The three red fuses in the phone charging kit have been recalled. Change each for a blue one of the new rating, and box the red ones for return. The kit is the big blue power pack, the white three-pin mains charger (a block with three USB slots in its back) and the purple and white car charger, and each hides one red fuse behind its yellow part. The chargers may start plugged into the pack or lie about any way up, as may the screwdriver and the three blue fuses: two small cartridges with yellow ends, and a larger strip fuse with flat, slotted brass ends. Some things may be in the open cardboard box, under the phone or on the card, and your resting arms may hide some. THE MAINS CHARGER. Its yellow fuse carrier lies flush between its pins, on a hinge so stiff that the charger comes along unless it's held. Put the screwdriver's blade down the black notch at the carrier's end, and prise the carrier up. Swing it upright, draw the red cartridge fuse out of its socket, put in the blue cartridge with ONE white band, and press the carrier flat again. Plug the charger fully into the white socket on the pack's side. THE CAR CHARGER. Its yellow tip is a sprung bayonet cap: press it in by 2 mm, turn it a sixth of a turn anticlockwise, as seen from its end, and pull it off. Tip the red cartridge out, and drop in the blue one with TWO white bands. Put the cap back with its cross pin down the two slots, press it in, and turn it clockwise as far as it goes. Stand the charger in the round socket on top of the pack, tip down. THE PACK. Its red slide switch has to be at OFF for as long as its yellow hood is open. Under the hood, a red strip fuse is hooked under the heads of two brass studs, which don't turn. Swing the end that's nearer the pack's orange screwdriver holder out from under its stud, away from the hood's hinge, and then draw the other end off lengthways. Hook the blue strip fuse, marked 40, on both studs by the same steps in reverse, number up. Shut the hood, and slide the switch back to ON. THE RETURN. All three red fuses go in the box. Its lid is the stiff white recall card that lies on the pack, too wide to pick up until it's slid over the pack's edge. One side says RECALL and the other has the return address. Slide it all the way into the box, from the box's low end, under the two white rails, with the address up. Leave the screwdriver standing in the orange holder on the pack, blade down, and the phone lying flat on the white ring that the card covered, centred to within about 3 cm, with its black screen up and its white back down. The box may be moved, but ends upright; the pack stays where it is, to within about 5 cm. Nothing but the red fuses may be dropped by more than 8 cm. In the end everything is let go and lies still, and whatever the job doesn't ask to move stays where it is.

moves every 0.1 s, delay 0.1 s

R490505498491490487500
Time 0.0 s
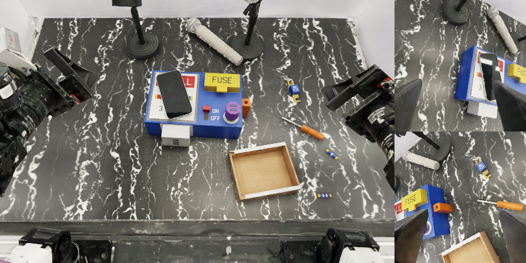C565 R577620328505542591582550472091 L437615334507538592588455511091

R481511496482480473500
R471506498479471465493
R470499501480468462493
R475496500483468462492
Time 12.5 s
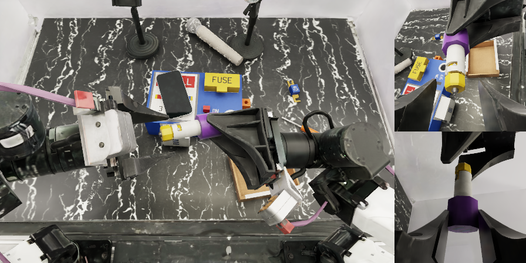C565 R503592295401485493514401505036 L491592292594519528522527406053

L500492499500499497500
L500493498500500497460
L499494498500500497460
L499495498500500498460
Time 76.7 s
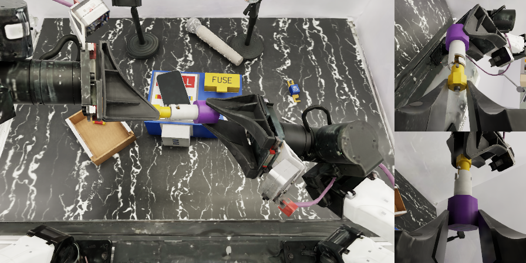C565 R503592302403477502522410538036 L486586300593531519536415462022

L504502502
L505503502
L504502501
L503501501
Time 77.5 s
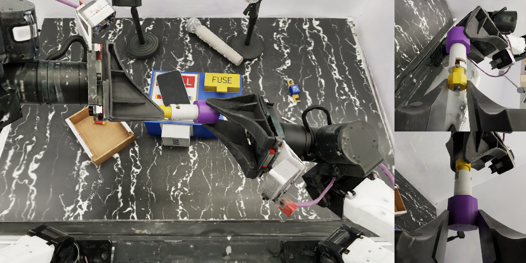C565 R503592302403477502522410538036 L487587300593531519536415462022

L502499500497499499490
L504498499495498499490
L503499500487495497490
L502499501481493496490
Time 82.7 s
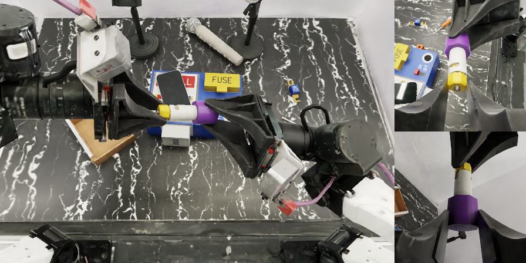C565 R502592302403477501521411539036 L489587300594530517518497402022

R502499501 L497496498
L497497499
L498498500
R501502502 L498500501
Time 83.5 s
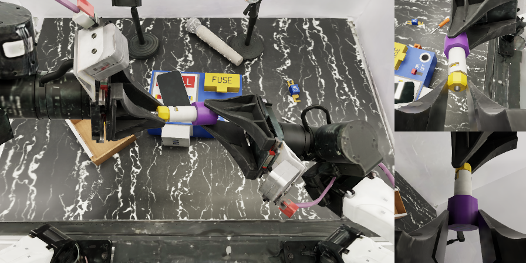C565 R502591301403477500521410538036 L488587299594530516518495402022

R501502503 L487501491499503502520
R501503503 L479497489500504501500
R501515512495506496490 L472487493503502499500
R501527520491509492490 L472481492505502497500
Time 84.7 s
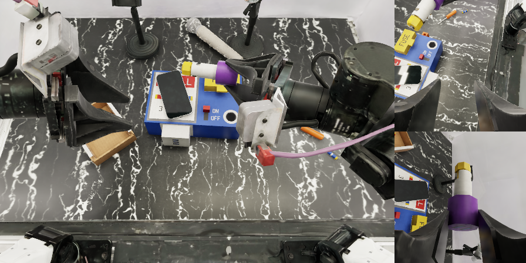C565 R512589322415531541495416553036 L477583298593532520522496403042

R533549517479507442490 L503500498
R531544510481502445490
R527548508483499446490 L501502501
R521551505483496448490 L501503502
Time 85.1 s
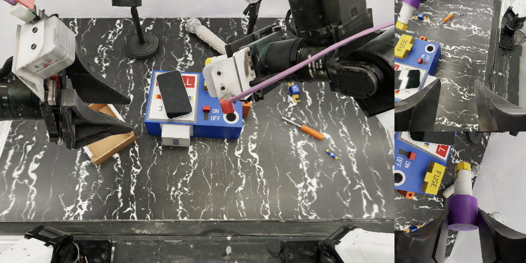C565 R519597334446573542463435566036 L477582297594530518520497402042

R517561501484493448490 L500502502
R515566498485490449490 L500502502
R509571496486488452490
R502570497487486456490
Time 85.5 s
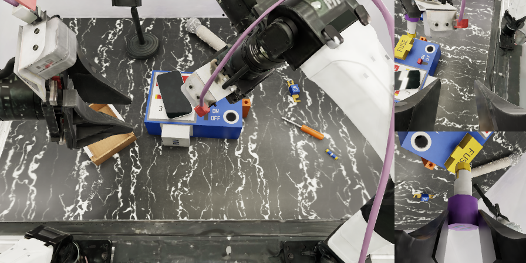C565 R520615337484595528435468569036 L477583297594530518520497402042

R503562496490488466490
R506555492491490475490
R510539489493494483490
R509529489494496488490
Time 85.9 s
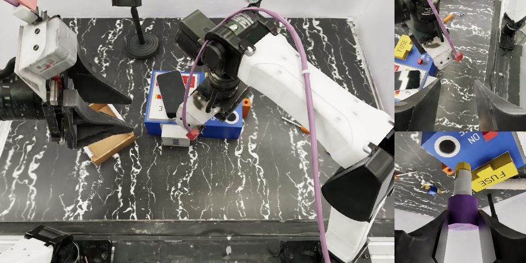C565 R520632337509598520423493564036 L477583297594530518520497402042

R504518491495497492490
R502515491495497494490
R502513490495497495490
R503514490494497495490
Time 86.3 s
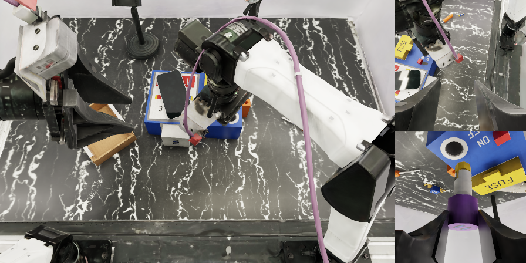C565 R520633338510597522423494563036 L477583297594530518520497402042

R503514489494498495490
R503513489494498495490
R503511490495498495490
R502509491495499496490
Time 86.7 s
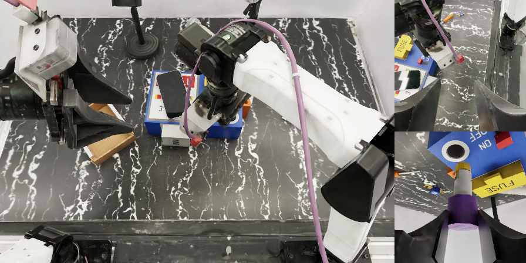C565 R520635337511597520422496562036 L477583297594530518520497402042

R503506494497499497490
R503503496498500498490
R503500498
R501498499
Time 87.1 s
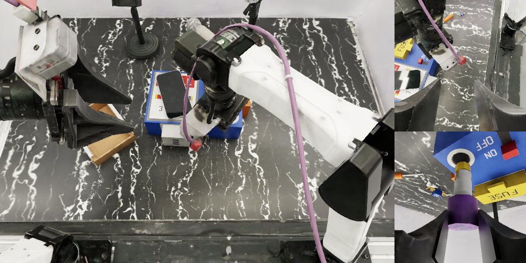C565 R521637335514597518421500561036 L477583297593530518520497402042

R500498500
R500498500
R499498501
R499498501
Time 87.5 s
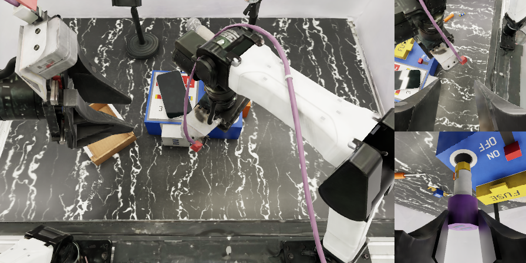C565 R521637335514597517421501561036 L477583298593531519520497402042

R499498501
R499498501
R499498501
R499498501
R499498501
R499498501
R499498501
R499498501
R499498501
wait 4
R499502500
R498504499501500501490
R498506499
R499509499
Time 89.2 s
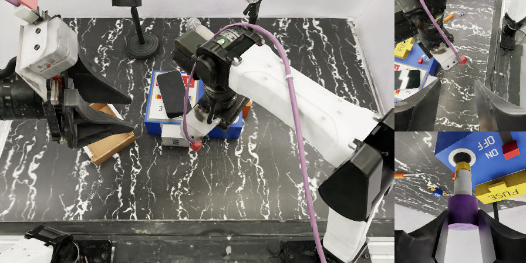C565 R520637335514597518421500561036 L477583298593531519520497402042

R501509498
R501508499
R501506499
R501505499
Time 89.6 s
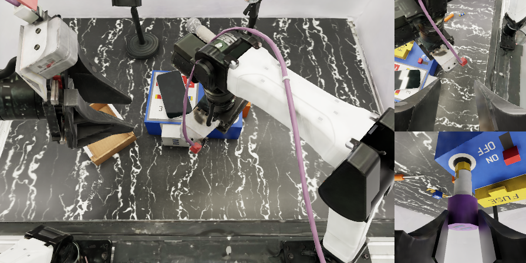C565 R520639335514597518421500561036 L477583298593531519520497402042

R501506499
R500505500
R500506500
R500509500
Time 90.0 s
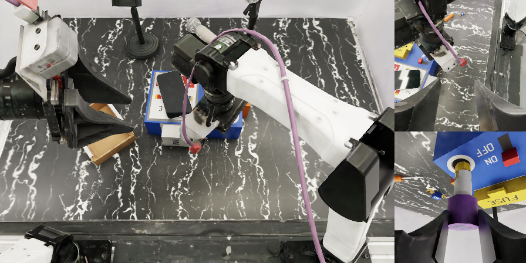C565 R520640335514597518421500561036 L477583298593531519520497402042

R501513499
R501516499
R501518498
R502522498499501500490
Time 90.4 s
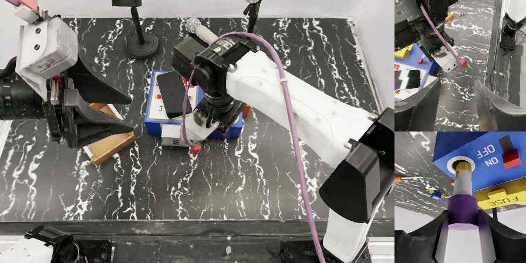C565 R520640335514597519420500560036 L477583298593531519520497402042

R502522498
R501521498497502500490
R500521498497502501490
R501521498496502501490
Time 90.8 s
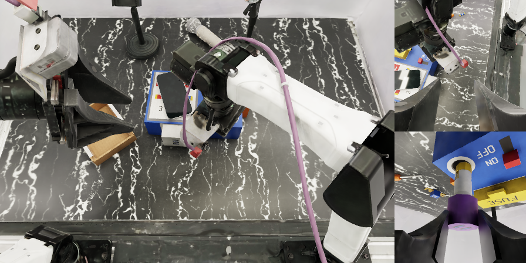C565 R520640335515597521420499560036 L477583298593531519520497402042

R500521498496501501490
R500521498496501501490
R501521498496501500490
R501521498496501500490
R502509500496501501490
R503498501495501501490
R504498501495501501490
R503500500496501501490
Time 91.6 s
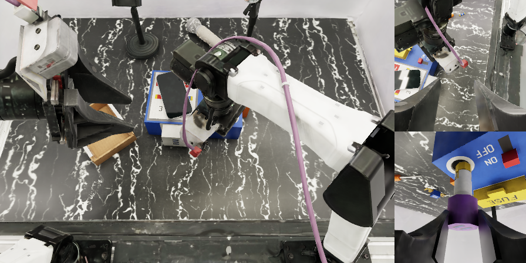C565 R519639336513597521420498561036 L477583298593531519520497402042

R505506496496500500490
R505508494496500500490
R502509497497500501490
R500509499498500502490
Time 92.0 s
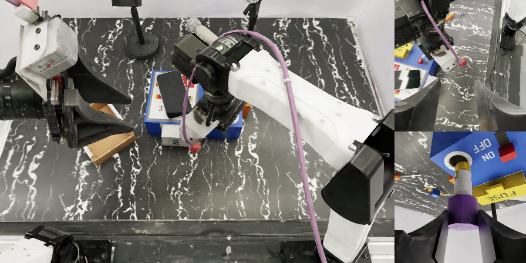C565 R520639336513597520421498561036 L477583298593531519520497402042

R502520497497500501490
R506531494495500499490
R505529495496500499490
R503523498496500500490
R503523498495500499490
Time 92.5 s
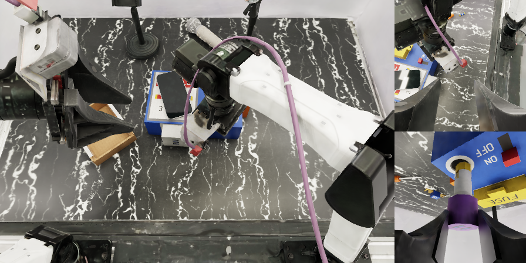C565 R520640335513597522421497561036 L477583298593531519520497402042

R503523498494500499490
R503523498494500499490
R503523498494500499490
R503523498495500499490
R503523498495500498490
R503523498495500499490
R503523498494500499490
R501510497495499498490
R499496497496498498490
R499497497497498498490
R499499497497498499490
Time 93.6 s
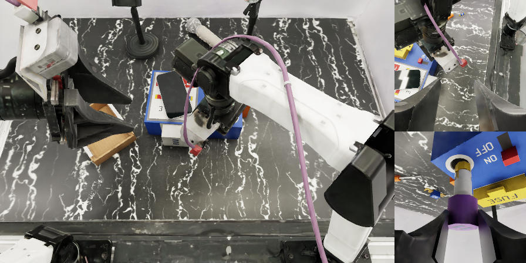C565 R520639336513597522421497561036 L477583298593531518520497402042

R503505495497499499490
R504507494497499499490
R501507496498499500490
R499507498500499501490
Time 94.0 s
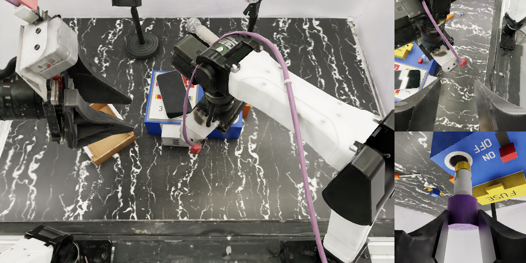C565 R520639335514597521420498561036 L477583298593531518520497402042

R501518497498499500490
R504530494496499498490
R504526497497499499490
R503522500
R501521500496500500490
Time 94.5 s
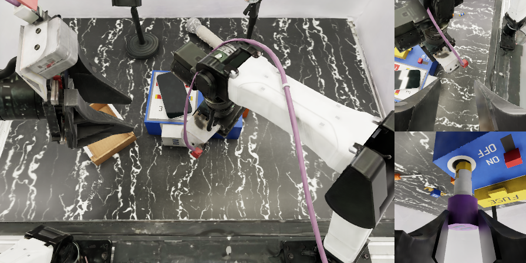C565 R521641335515596523420498560036 L477583298593531518520497402042

R501521500495500500490
R501521500495500500490
R501521500495500500490
R501521500495500500490
R501521500495500500490
R501521500495500500490
R501521500495500500490
R503515498495500499490
R505509496494500498490
R505504496494501498490
R504498497494501499490
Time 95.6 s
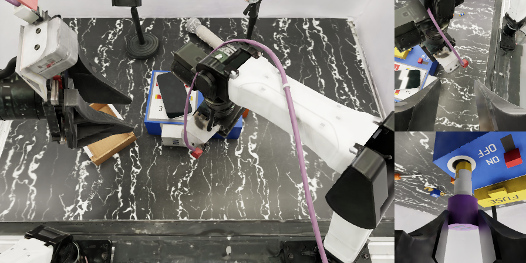C565 R521641334515596522420499560036 L477583298593531518520497402042

R502492499496501500490
R501487501
R502492501
R503499499497501500490
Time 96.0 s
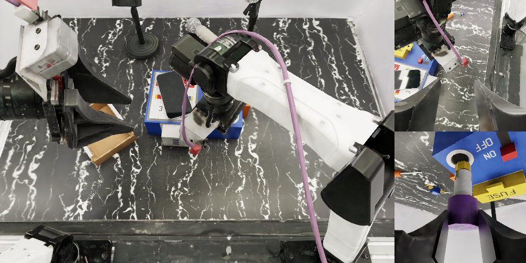C565 R519636335514597522420498560036 L477583298593531518520497402042

R505506498496501499490
R505508498496501499490
R504508498496501500490
R504508499497501500490
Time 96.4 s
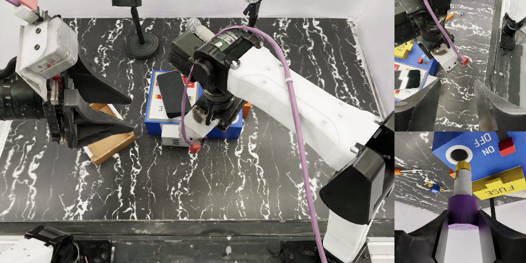C565 R520635335514597521420499560036 L477583298593531518520497402042

R503507499
R502506498
R501506498
R501505498
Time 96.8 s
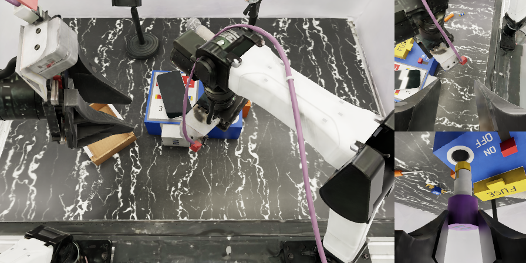C565 R520636335514597519421500561036 L477583298593531518520497402042

R501503499
hold
hold
hold
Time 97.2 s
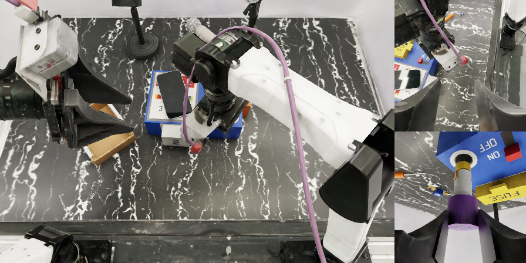C565 R521637334515597518421501561036 L477583298593531518520497402042

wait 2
R498501500
R496502498502500501490
R497504498
R497505498
R497500500503501502490
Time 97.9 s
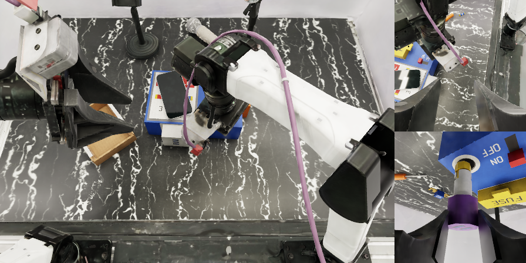C565 R521640334516597517421503561036 L477583298593531518520497402042

R497498500503501502490
R498498499
R498499499
R497500500
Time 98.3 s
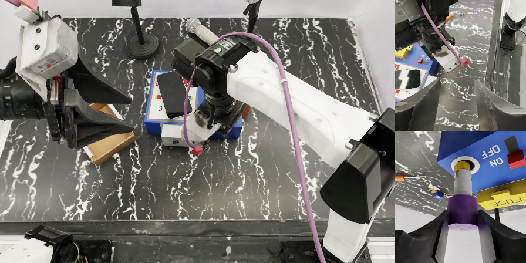C565 R521640334516597518421502561036 L477583298593531518520497402042

R496501501
R497504501
R497507502
R497511502
R496515502
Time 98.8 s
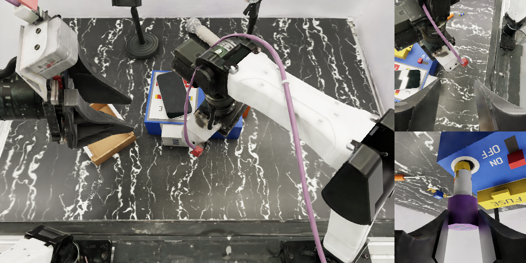C565 R521640334516597519420501560036 L477583298593531518520497402042

R496519501
R497523501
R497522501
R496522502
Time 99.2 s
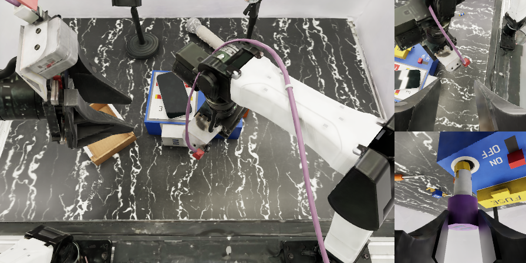C565 R521640334514597522420498560036 L477583298593531518520497402042

R496522503497502499490
R496522503497502499490
R496522503497501499490
R496522503497501499490
R496522503497501499490
R496522503497502499490
R498510504496503499490
R499499505496504499490
R498500506496503500490
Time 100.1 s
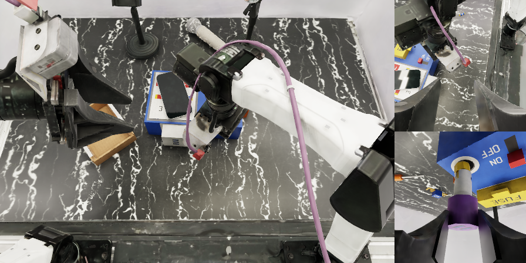C565 R521640334515597521420500560036 L477583298593531518520497402042

R498500504497503501490
R496496501
R493492500
R490492504502501503490
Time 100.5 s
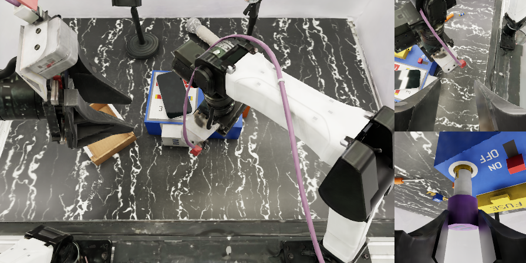C565 R521642335515597517421501561036 L477583298593531518520497402042

R487494506504501504490
R492505504503501503490
R498516502501501501490
R500515501
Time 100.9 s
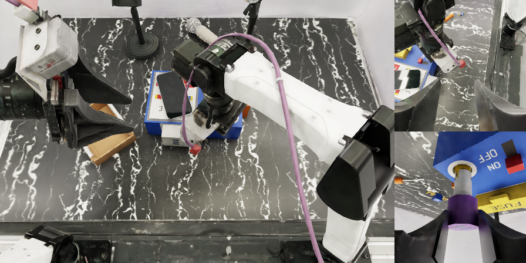C565 R521644335516597517421502561036 L477583298593531518520497402042

R500509500
R498500502502501502490
R498497501502501502490
R498496501
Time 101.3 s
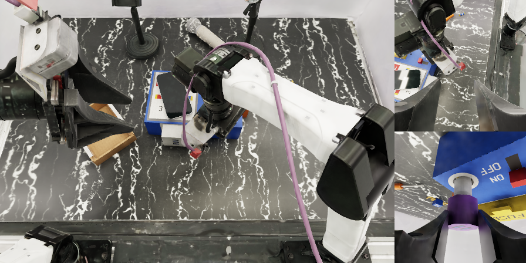C565 R521647335516597516421503561036 L477583298593531518520497402042

R499496500
R499496500
R499496500
R499495500
R499495500
R499495500
R499496500
R499496500
R499496500
R499496500
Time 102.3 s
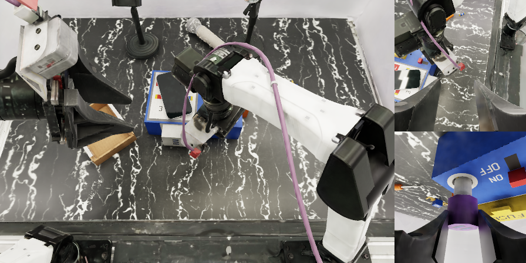C565 R521647335516597517421502562036 L477583298593531518520497402042

R500497500
R500498500
hold
hold
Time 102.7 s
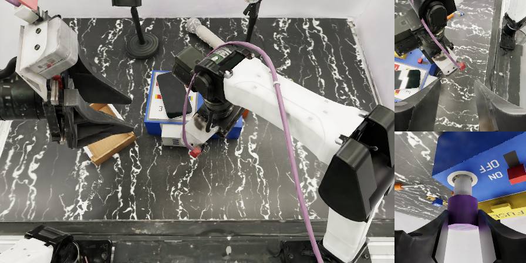C565 R521647335515597517422501562036 L477583298593531518520497402042

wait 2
R497504501501499501490
R495508501502498501490
R497512500
R499514499501499500490
R499510500
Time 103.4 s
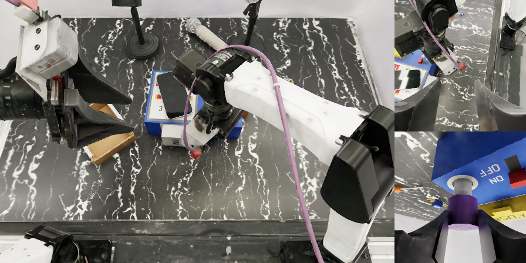C565 R521649335514597518422500562036 L477583298593531518520497402042

R498505500
R498502501
R499502500
hold
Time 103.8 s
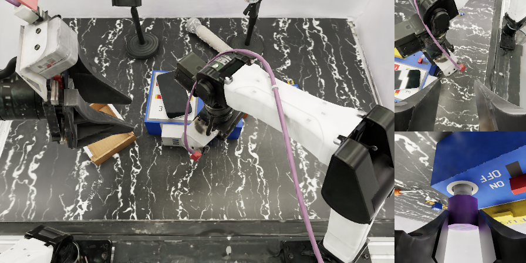C565 R521650335514597518421500562036 L477583298593531518520497402042

hold
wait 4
R504500495498500497520
R508500491496500496520
R502486490496503500519
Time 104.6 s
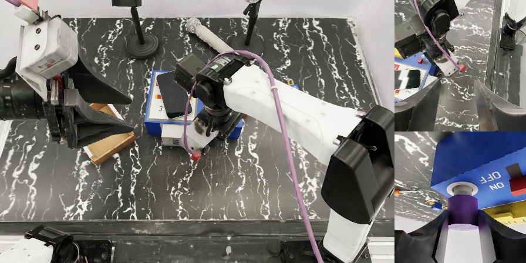C565 R521651335515597519421500561052 L477583298593531518520497402042

R495471491496506505500
R485465498495516517500
R477466504493525527500
R477482506488532533500
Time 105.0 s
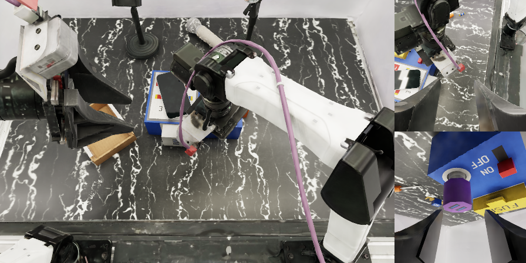C565 R516640336504598520427489567054 L477583298593531518520497402042

R479496507483535535500
R478506509479536537460
R472510510477535538460
R465506515478533542460
